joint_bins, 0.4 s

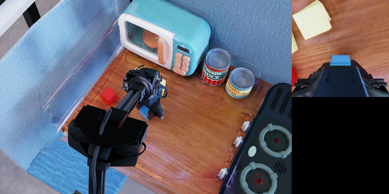R joints 16 23 16 0 51 28, 323 95 43, 0 1 -100, -21 -98 -1, 29. Camera -14 -125 870, 39 26 -88, 55 -83 0

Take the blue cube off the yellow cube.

127 136 131 128 117 128 82
